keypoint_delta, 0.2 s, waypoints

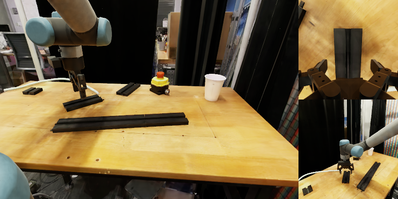R -294 273 617, 0 100 0, -63 -1 78, 85. Camera 325, 0 44 90, 100 -1 0

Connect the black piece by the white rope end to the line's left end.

R498503499501500499500501498
